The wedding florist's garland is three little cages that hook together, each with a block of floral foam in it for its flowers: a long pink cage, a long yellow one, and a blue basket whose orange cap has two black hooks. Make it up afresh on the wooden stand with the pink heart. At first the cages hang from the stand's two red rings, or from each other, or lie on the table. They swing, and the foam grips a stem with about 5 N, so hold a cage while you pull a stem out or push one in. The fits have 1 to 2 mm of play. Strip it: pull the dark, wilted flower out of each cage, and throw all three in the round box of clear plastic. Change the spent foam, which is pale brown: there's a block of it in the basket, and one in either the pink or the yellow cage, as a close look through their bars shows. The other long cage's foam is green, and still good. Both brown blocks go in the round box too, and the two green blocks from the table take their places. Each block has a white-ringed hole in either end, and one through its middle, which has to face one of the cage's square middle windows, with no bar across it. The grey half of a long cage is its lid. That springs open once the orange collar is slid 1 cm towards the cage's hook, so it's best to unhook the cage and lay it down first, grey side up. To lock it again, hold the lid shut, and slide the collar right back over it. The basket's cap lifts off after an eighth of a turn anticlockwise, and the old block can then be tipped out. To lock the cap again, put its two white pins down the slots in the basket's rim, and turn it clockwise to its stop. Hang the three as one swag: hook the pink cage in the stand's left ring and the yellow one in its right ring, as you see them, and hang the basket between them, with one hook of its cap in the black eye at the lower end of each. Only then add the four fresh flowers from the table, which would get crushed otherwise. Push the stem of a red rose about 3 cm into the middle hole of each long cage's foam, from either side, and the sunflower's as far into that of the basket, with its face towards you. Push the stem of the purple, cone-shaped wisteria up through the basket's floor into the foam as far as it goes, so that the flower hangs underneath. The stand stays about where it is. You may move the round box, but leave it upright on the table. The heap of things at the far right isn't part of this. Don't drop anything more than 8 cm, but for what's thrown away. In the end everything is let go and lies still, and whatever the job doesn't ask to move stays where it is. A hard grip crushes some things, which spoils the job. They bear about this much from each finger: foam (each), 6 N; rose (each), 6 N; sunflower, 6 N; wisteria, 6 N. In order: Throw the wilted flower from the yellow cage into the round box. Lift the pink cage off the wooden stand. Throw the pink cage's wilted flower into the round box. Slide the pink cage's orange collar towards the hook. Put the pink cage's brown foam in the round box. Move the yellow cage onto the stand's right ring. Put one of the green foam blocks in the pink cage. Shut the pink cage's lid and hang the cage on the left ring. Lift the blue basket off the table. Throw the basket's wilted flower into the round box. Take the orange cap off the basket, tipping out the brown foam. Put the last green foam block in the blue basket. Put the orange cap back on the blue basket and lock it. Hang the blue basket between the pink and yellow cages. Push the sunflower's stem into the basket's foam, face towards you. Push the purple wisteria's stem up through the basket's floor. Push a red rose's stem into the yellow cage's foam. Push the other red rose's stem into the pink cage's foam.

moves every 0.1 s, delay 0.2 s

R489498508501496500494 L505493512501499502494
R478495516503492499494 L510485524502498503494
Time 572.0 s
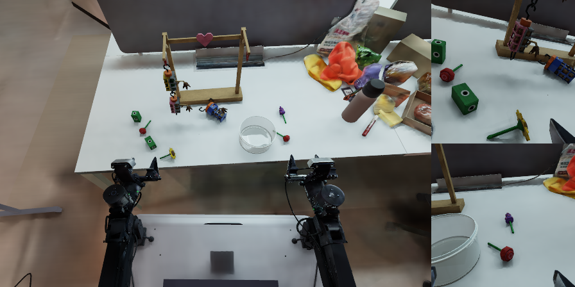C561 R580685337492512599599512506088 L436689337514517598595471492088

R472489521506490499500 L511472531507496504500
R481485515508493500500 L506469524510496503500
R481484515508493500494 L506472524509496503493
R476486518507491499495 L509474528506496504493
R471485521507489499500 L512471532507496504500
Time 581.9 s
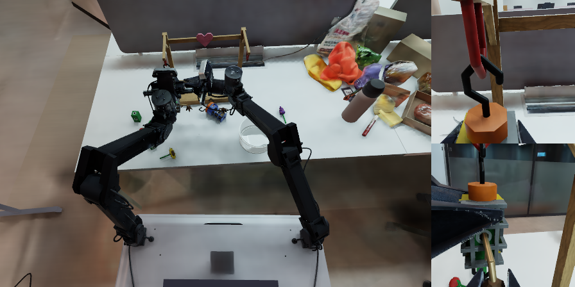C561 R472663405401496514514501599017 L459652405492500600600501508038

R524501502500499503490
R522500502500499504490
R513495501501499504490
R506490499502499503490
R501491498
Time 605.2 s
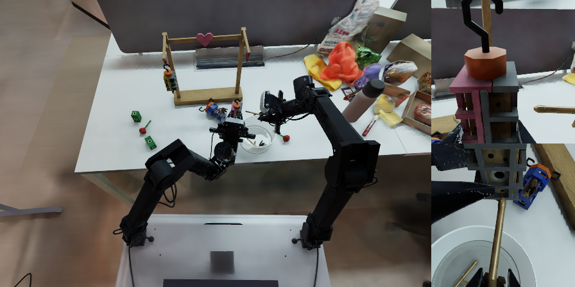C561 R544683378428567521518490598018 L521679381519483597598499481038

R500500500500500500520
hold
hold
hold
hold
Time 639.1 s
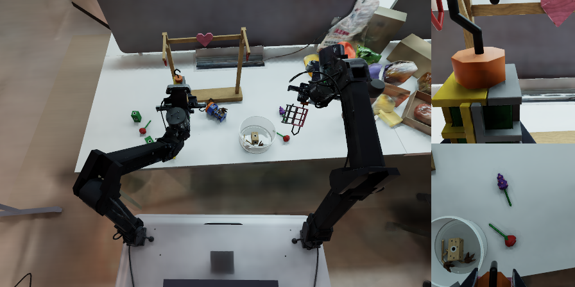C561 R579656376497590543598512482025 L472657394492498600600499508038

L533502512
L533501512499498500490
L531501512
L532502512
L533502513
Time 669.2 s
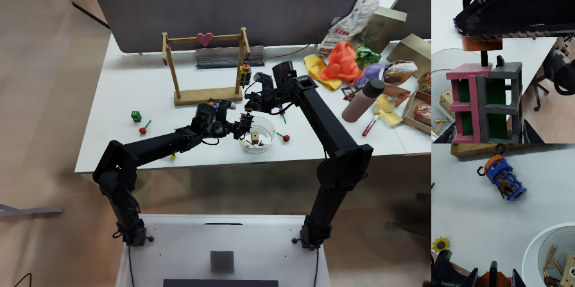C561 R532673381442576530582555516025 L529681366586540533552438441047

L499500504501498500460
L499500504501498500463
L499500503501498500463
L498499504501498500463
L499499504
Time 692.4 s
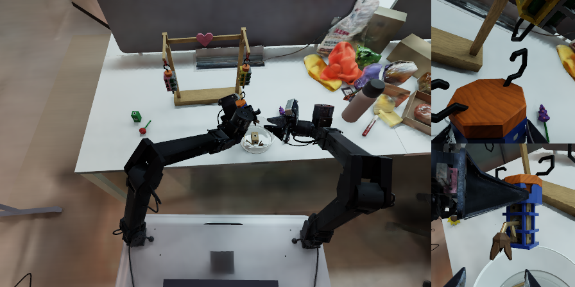C561 R549680369408522533539530587043 L527680386521540589586448503052

L504497497505499503490
L504497497504499503490
L501498499503499501490
L499498502
L498497503
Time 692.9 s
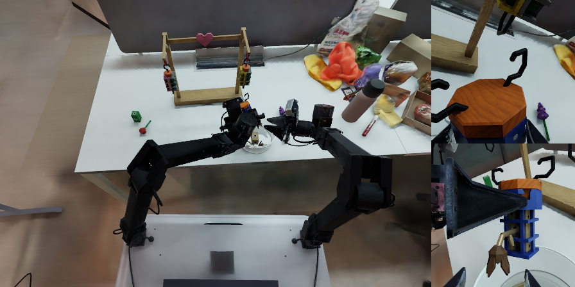C561 R549680369408522533539531587043 L529679384520536591588452500052

L498497502
L498498502
L498498502
L499498502
L499499502
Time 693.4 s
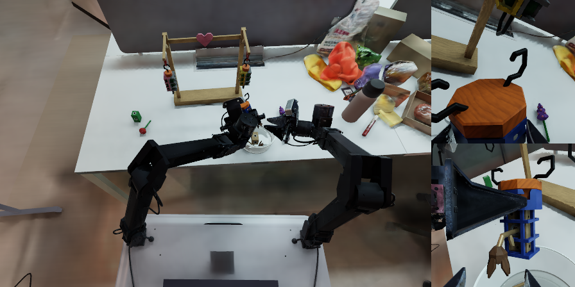C561 R549680369408522533539531587043 L529679384520535592588452500052

hold
hold
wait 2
R493502503501499497500
R487504506503498495500
R486504508503499493500
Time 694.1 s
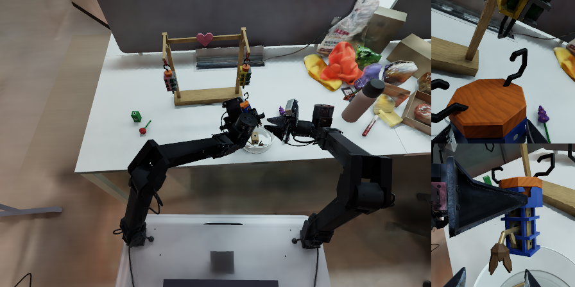C561 R549680369408522533538530587043 L529679385519535592588452500052

R492503506502500495500
R495503505502500496500
R494503505502500496500
R493503505502500496500
R493502505502500496500
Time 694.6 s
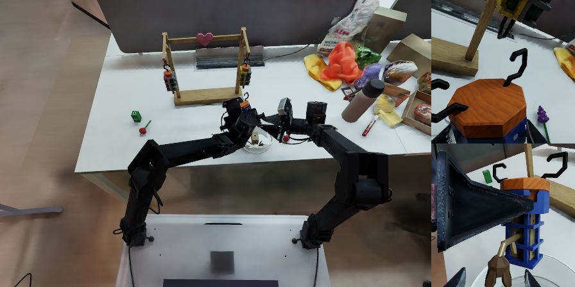C561 R544681371409526531538525589043 L529679385519535592588452500052

R494503506502500496500
R493503506502499495500
R496502504501500496500
R498502502500501497460
R500501502500501498460
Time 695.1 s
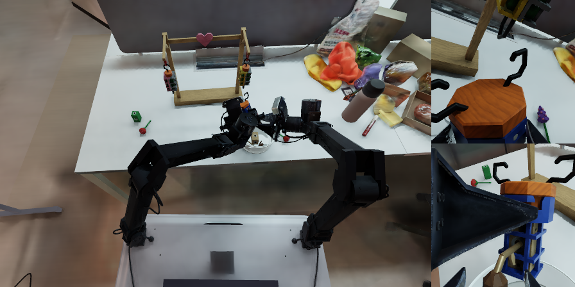C561 R541682373409529530537521591043 L529679385519535592588452500052

R500500501500501499471
R500500501500501499482
R500500501501501499482
R500500501501500499482
hold
hold
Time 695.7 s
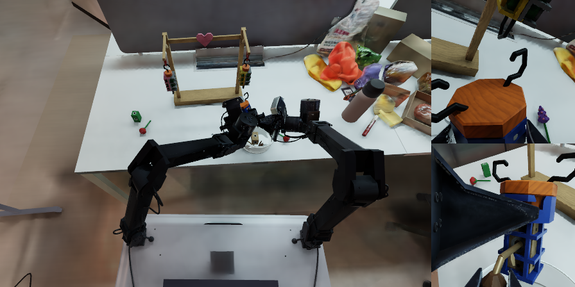C561 R540683373410531530537520591019 L529679385519535592588452500052

hold
hold
R504496496
R507492491
R508489486
R509488484 L498502500
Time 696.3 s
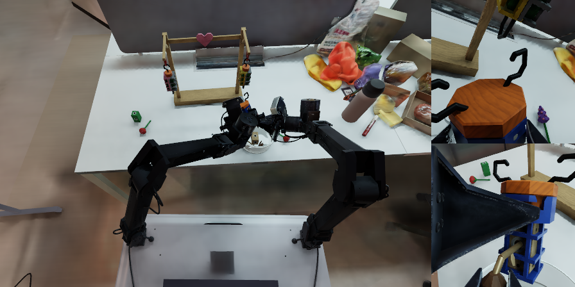C561 R541682372410532530538519591019 L529679384519534592588452500052

R508487483 L495503501
R507485482500498503490 L493503502
R504491487499498502490 L496503501
R500497493499498502490 L502500498
R499499496499498502490 L506498496
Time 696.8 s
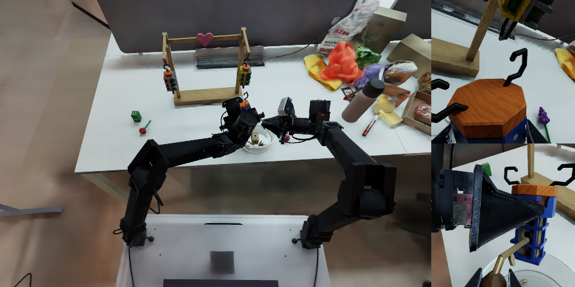C561 R545677367411532532539518590019 L529679385518535592588452500052

R499498497 L505499497
R499498497 L503499499
R499498497500498502490
R499499498
hold
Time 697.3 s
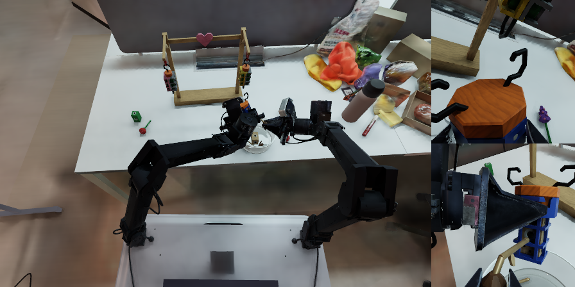C561 R546676366411532531538519590019 L529679384518535592588453500052

hold
hold
hold
R500503504 L490499500
R500506507 L480499499
R500507510 L474497500
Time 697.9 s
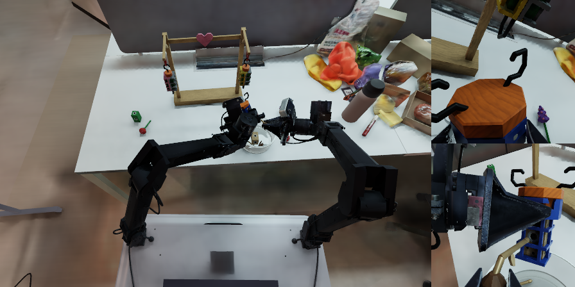C561 R545676366410531530537520591019 L529679384519535592588452500052

R499505511 L473494502
R499502507501500500526 L484495501
R499499504501500500526 L494497500
R500498502501500500520
hold
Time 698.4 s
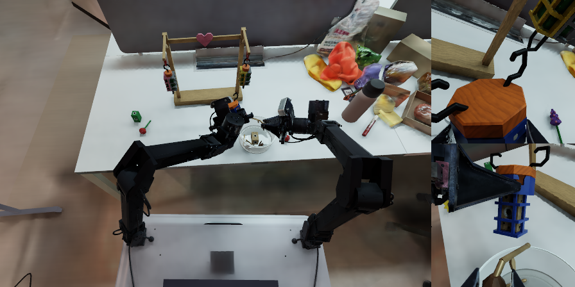C561 R546680369410531530537520591032 L519679384518535592588452501052

hold
hold
hold
hold
hold
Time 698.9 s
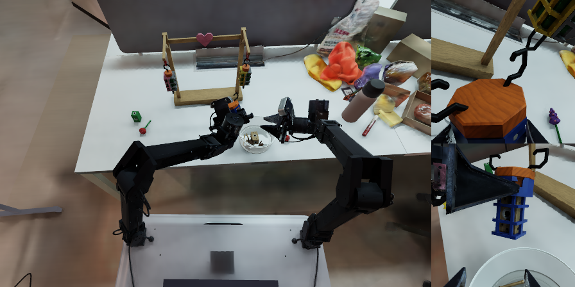C561 R546679369410531530537520591043 L519679384519535592588452500052

R495499506496495499507 L502498500503505496490
R490497512492490497507 L503497499507509492490
R487498511489487496511 L504494499509512488490
R487500506488487497508 L504491500510512488490
R492501500491491498500 L503490501507508491490
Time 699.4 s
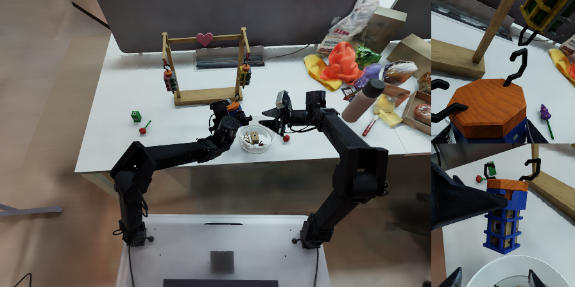C561 R543677374409534522531523592051 L520679383528530591585447491052

R493500499492492498500 L503491500506506492490
R493498502493493498500 L503494498506507493490
R493500501493493498500 L503495499505507493490
R495501500493494498500 L503496500505506494490
R498501498495496499500 L502498501503504497490
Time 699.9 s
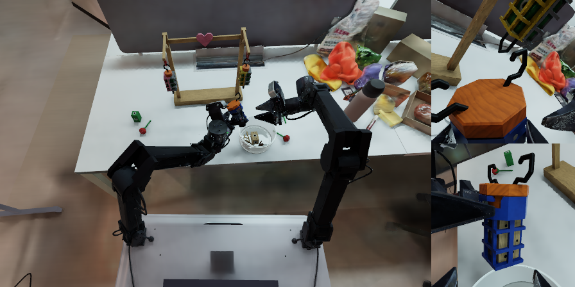C561 R539676379408539505519532593057 L520676383542515590575438476052

R499502495497498499500 L503500499504507495490
R500501495 L503500498506510491490
R500501497 L504498498509513488490
R500501497 L504495498509513487490
R500501497 L505493497509514487490
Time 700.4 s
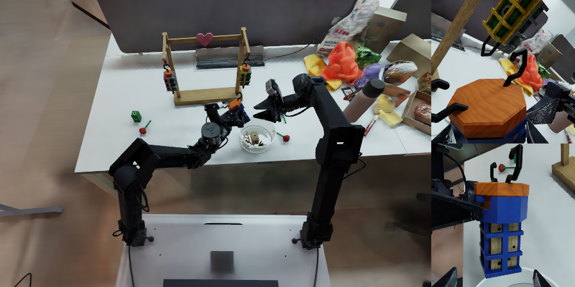C561 R538677379408540499515536592057 L521675382553503585565434463052

R500501498 L505493496509514487490
L504497495506510492490
L502499497503504496490
hold
L501503500
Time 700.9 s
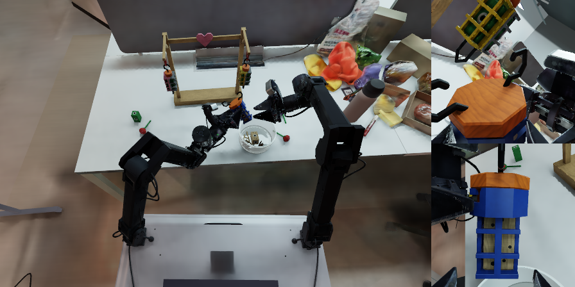C561 R538677378408540499515537592057 L522673382565484575546430445052

L501504500
L501503500
L501502500
hold
hold
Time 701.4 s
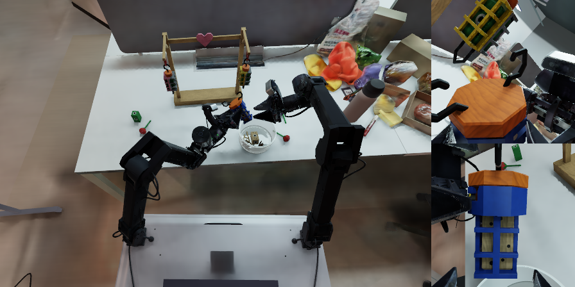C561 R538677378408540499515537592057 L522673382565483574545430445052

hold
hold
R492503500
R485506500
R482506501
R489502502
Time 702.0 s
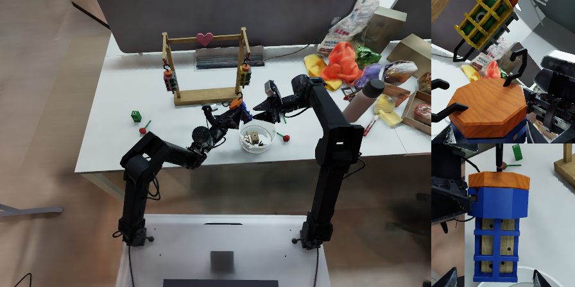C561 R538677378408540498514537592057 L523673381565483574545430445052

R493501503501500499500
R493502502
R493502502
R492503502
R493502501
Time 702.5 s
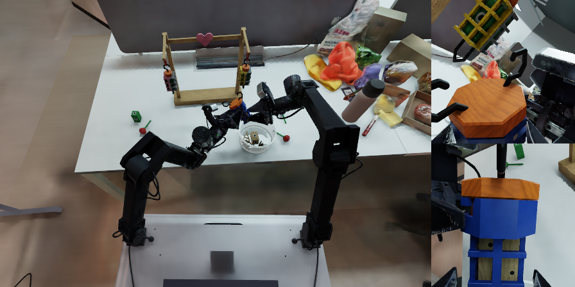C561 R532680378409541497514536592057 L523673381565483574545430445052

R493502501
R493501501
R496500502502501500460
R499499502502501500460
R500498502501500500460
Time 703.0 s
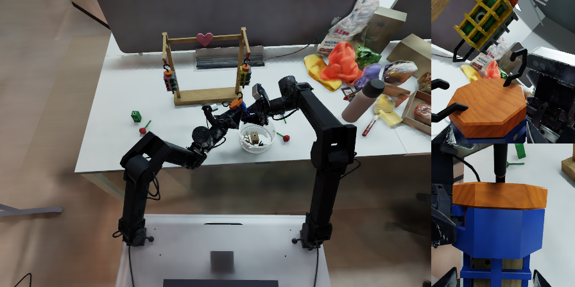C561 R528682378409541497514536592050 L523673381565483574545430445052

R500498501500500501463
R500498501500500501463
R499499500500500501463
hold
hold
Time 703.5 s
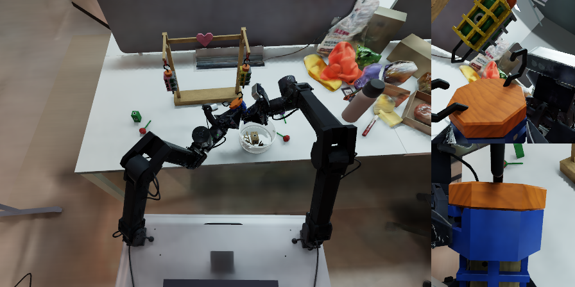C561 R528681378409542498514535592038 L523673381565483574545430444052

hold
hold
L500501500499500500520
L500501500499500500520
L500501500499500500517
hold
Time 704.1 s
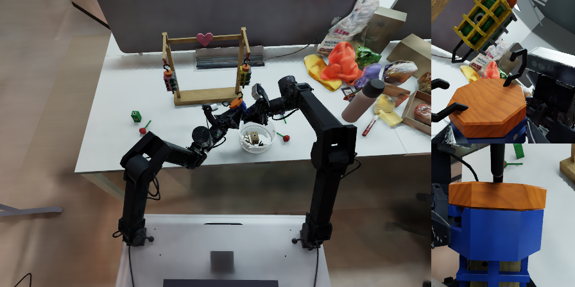C561 R528682378409542498514535592038 L523673381565483574545430444061

hold
hold
hold
hold
hold
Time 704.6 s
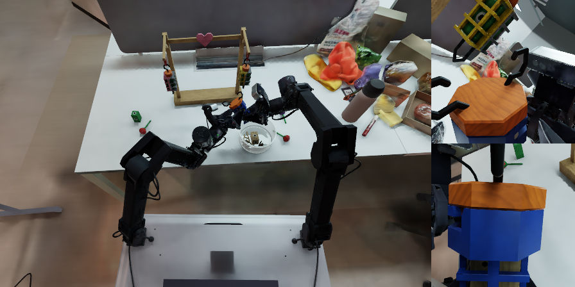C561 R527682379409542498514535592038 L523673381565483574545430445070

L492502492
L485505484
L481504480
L480501480
R515500498501499501490 L482492488505505501500
R530500496 L484483495509511503500
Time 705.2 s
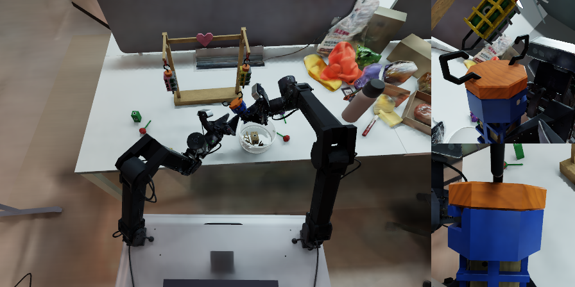C561 R527681378409542498514535592038 L518676376565485574545429446070

R531501496502499501490 L488483498509511504500
R516503489505497503490 L492487497509513506500
R499503481508494505490 L495489497510515507500
R487501481508494505490 L497492497509514507500
R484497488508496504490 L498495498507511505500
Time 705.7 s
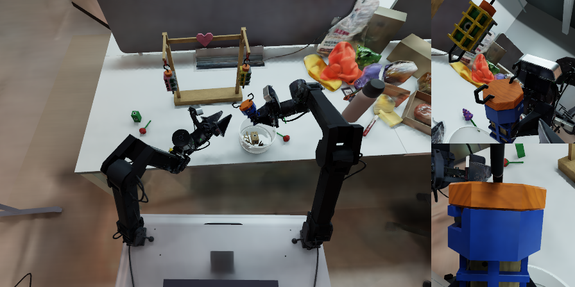C561 R537681377408540498513534593038 L511670373574481564540436434070

R484497493506497503490 L501498497505509504500
R487498495504498502490 L501499498504507503500
R490499496503499502490 L500500500504505503500
R492499497 L500501500503504502500
R495499499 L500503500502503502500
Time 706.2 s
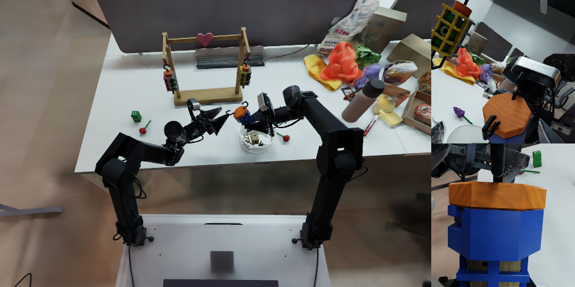C561 R530682369406535495504526597038 L510666373585480549532446422070

R498499500 L501503501505507504500
L501501501509513506500
L502502500510516507500
L503504499510517508500
L504504499510517508500
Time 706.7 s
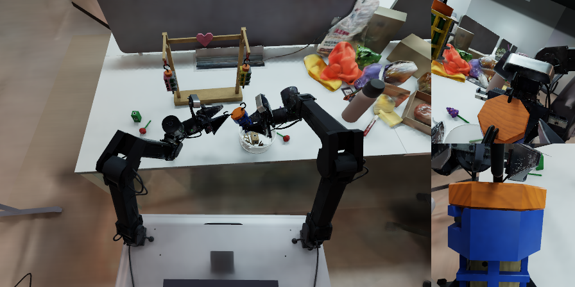C561 R528682368406534495503524597038 L510665373592481535523455414071

L503504498511517508500
L501503499511517508500
L500502499510517508500
L499504499506511505500
L499506499502504502500
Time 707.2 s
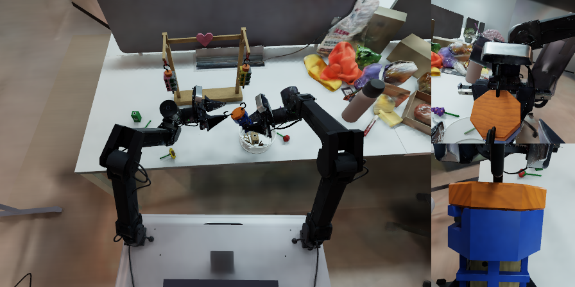C561 R528682368406533495503524597038 L511664373599488506502472404071

L500505500
L500503501
L500503501
L500503501
L500503500
hold
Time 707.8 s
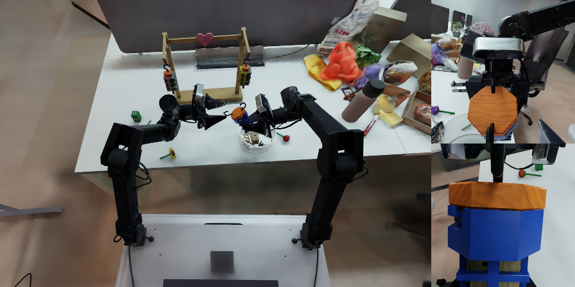C561 R528682368406533495503524597038 L511664373600491499497475403071

hold
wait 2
L509501500
L517502500499501501500
L520501500
L512500501
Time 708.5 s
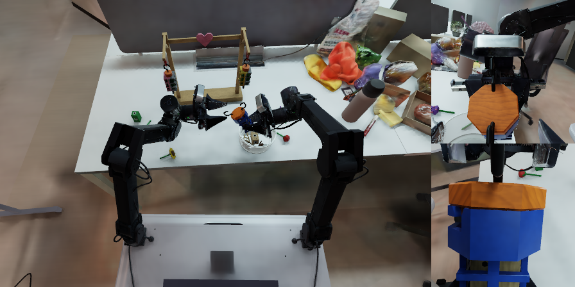C561 R528681368406533495503524597038 L513665373600491499497476403071

L509501502
L509500502
L510500501
L509499501
L508499502
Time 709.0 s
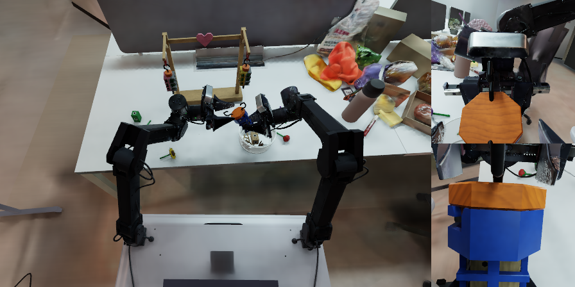C561 R528681368406533495503524597038 L519666372600492498496475403071

L509500502
L509500502
L506500501
L502499501499500500460
L501498502499500500460
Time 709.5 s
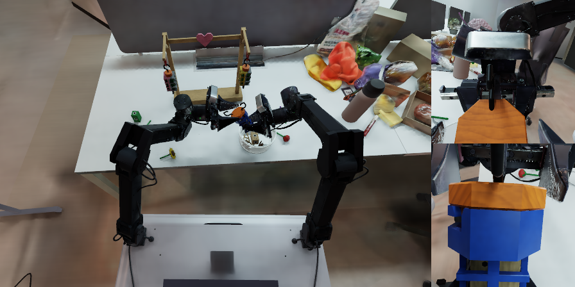C561 R528681368406533495503524597038 L522667373600492498496475403071

L500498501499500500460
L500499502499499500460
L500499502500499500460
L500499501500499500460
hold
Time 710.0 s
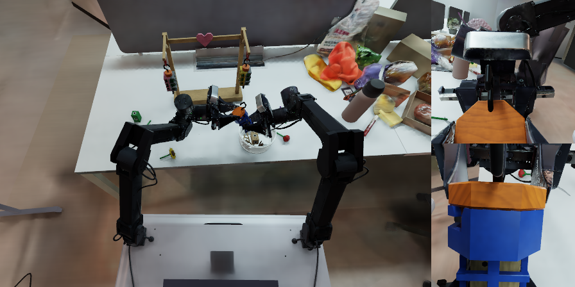C561 R528681368406533495503525597038 L523667373600492498496475403052

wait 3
L500499502495493502490
L500499502491487503490
L500500503489484504490
L500500503489484504490
L500500503489483504490
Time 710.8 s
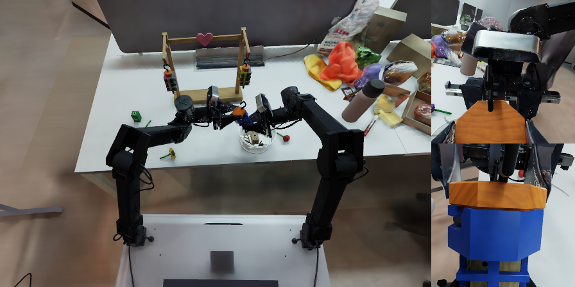C561 R528681368406533495504525597038 L523667373600495509506467406052

L499500503488483504490
L499500504488483504490
L499500503488483505490
L499500503488482505490
L498501504488482504490
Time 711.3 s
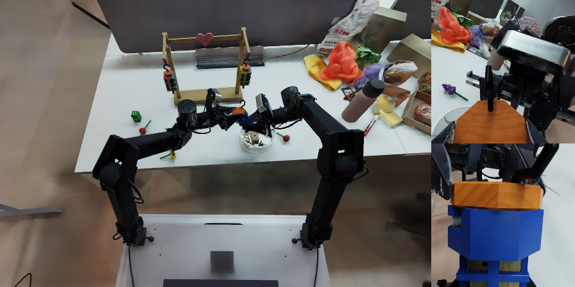C561 R528681368406533495504525597038 L523667373595505532530453417052

L498501503488483504490
L498501503488483504490
L496497504493490502490
L494493504498497500490
L492487504
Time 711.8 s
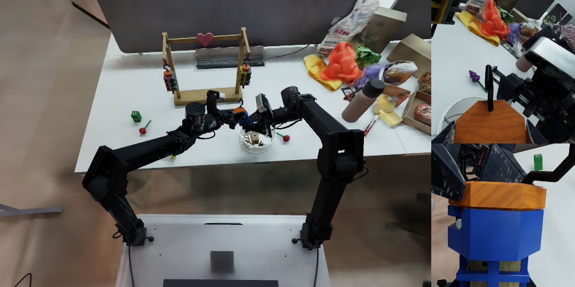C561 R528681368406533495504525597038 L522667373581522555556443440052

L490482505502502498490
L487478507503501498490
L487476507503501499490
L492482504
L500489498502503499490
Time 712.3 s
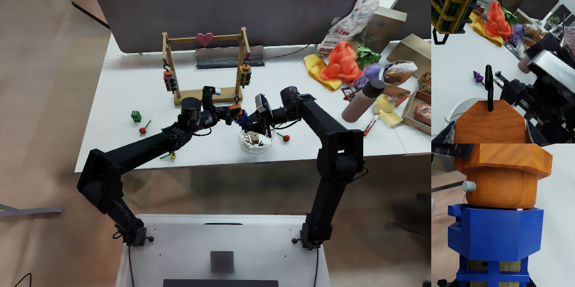C561 R528681368406533495503525597038 L519664375581523554556441442052

L505495495501504499490
L505494496502503498490
L505493496502503498490
L504493497502503498490
L503494497502503498490
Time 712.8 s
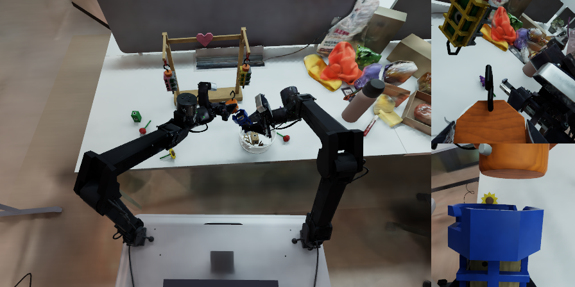C561 R528681368406533494503525597038 L515661377579524557558442443052

L502495499
L501497500
hold
hold
hold
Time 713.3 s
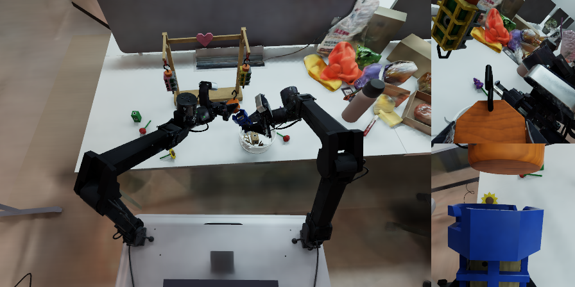C561 R528681368406533494503525597038 L516659376581521555556442440052

R509499498500504498490 L490511504501498504490
R518498495500509497490 L480522508502496509490
R525497496500513495490 L474530510502495511490
R525499498500514494490 L472531510502495512490
R525500498499514494490 L472531510503495512490
R525501498499515494490 L473530510503495512490
R516502501489515497490 L473530509503495512490
